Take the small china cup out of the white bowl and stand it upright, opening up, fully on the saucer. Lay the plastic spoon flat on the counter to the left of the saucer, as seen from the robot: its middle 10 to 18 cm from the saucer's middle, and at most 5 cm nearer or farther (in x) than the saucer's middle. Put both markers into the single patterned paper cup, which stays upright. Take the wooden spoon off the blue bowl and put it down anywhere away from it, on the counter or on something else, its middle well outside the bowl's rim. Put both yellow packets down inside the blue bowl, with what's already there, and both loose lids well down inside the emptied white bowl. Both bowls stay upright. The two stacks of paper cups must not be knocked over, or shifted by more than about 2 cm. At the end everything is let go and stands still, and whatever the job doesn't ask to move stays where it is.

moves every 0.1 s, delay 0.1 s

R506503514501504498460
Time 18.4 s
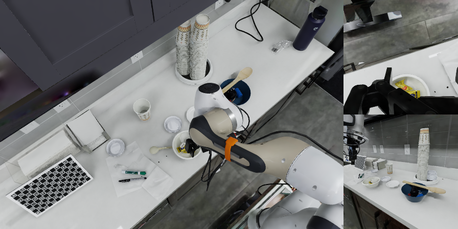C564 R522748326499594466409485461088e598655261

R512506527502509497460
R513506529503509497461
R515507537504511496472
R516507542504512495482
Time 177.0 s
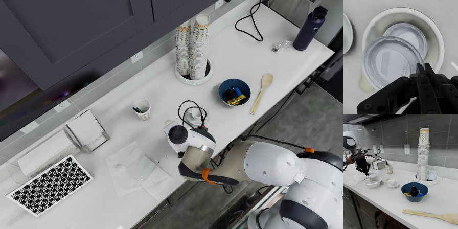C564 R503781346506598521484522404006e582657274

R506497498501500503495
R504496498501500503495
R503496498501499503495
R503496497501499503495
R503496497501499503495
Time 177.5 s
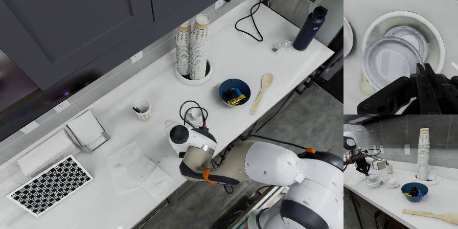C564 R504781346506598521483522404006e583657274

R504496497501499503495
R503496497
R502498497
R500499498
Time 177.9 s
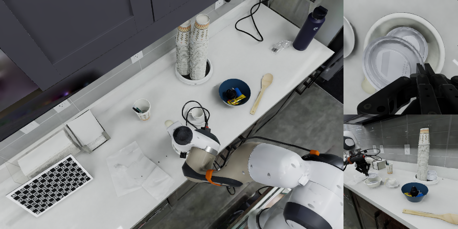C564 R505780346504597522482523404006e585656272

R498500499
R498501500
R498501500
R498501501
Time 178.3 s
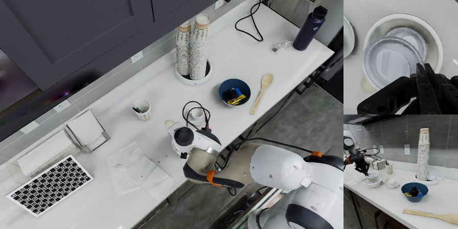C564 R505780345503597522483523404006e585656271

R498501501
R498501501
R498501501
R498501501
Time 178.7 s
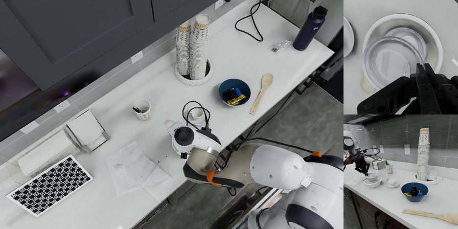C564 R505780345503597522483522404005e585656271

R498501501
R498501501
R498501501
R498501501
R498501501
R498501501
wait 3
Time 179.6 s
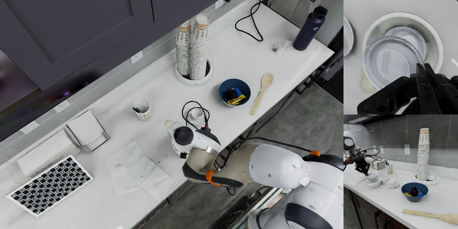C564 R504780345503598522483522404005e585656272

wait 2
R499505501501505501495
R498510502501509503495
R497516503502513505495
R497520504502516506495
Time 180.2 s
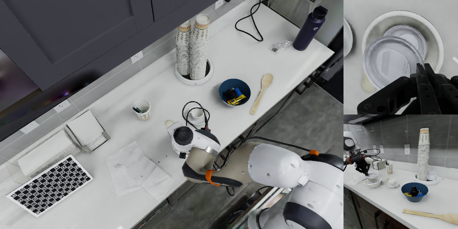C564 R504781346502598522479522405005e584657273

R499526503502513505495
R502530502502510503495
R504530500502506501495
R505528500502504500495
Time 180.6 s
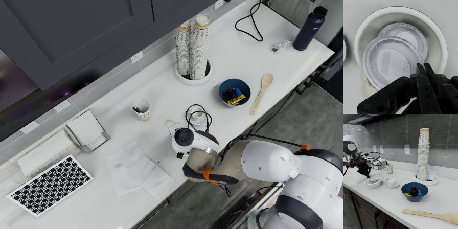C564 R502789347500598522466520408005e580658277

R505522500
R505516500
R505509500
R505504500
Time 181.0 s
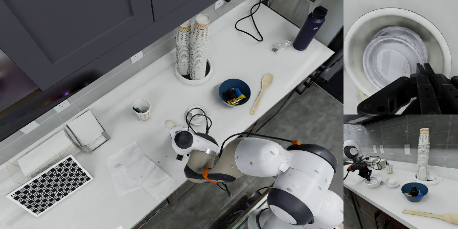C564 R502795347500598522465520408005e577659280

R505501500502501500514
R505500500502501500507
R505500500502500500506
R505500499
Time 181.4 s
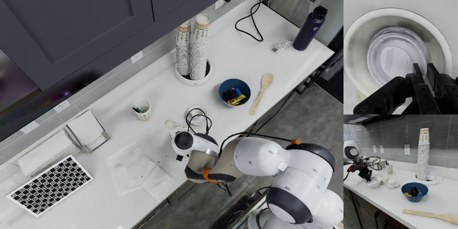C564 R502795347500597523465521409012e576659281

R504499499
R503498499
R502497500
R501497500
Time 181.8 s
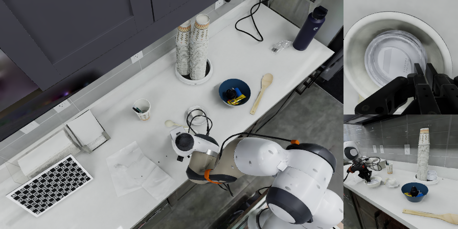C564 R503796347500597523465522409012e577659281

R501497500
hold
hold
R500483500
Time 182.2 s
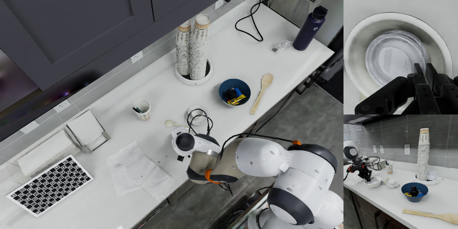C564 R503795347500597524465522409012e578659279

R500466500
R507446493499500499540
R514431484498500499540
R524426472498499499540
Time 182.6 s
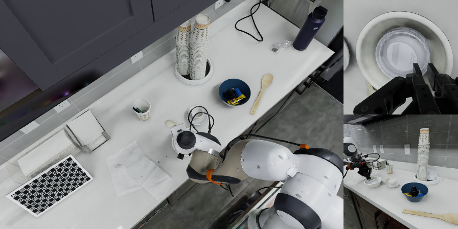C564 R504784348500597525463523410025e584657273

R532428462498498499540
R535439458498498499540
R534448459497498499540
R523467469497497500536
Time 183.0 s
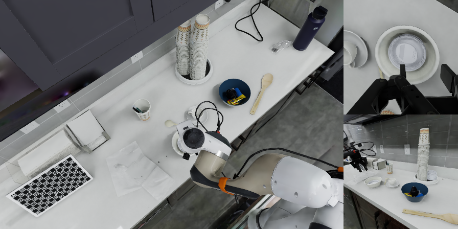C564 R513764340501596527463525411062e599655259

R512483478496497500526
R504496486496497500517
R500503490495498499507
R497504492495498499500
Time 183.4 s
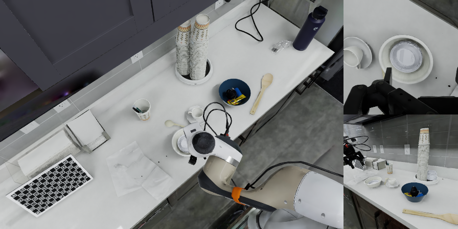C564 R517759337500596528463526411088e607657251

R496503493495498499500
R496502494496498499500
R496501497497498499500
R496500500
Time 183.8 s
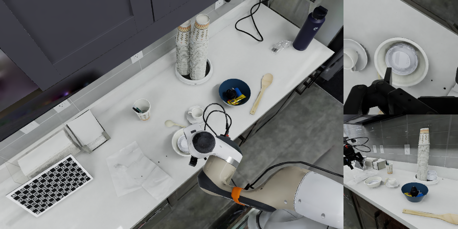C564 R517760335500597524464523409088e607657251

R496499502
R497498502
R498499502
hold
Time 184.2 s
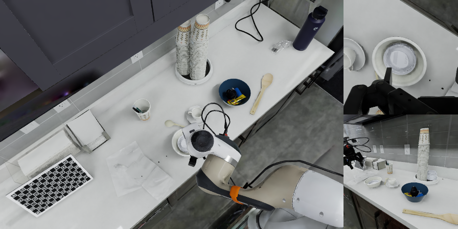C564 R516760335500597523465522409088e606656252

hold
hold
hold
hold
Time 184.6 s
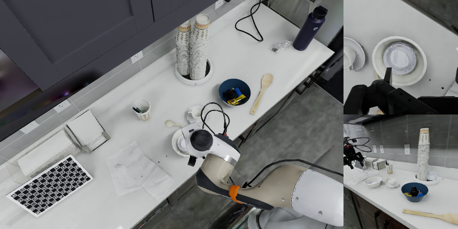C564 R516760335501597523465522409088e606656252

hold
hold
hold
hold
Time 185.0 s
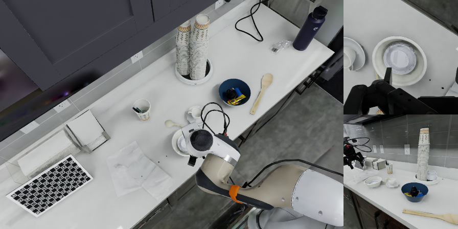C564 R516760335501597523465522409088e606656252

hold
hold
hold
hold
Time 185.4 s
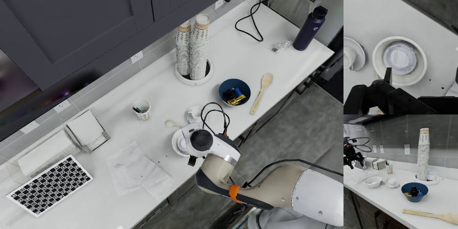C564 R516760335501597523465522409088e606656252

hold
hold
hold
hold
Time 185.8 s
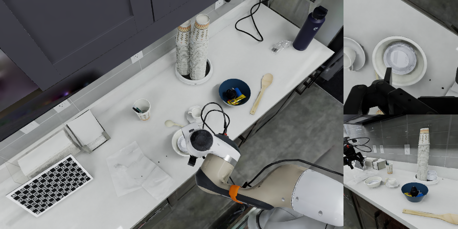C564 R516760335501597523465522409088e606656252

done
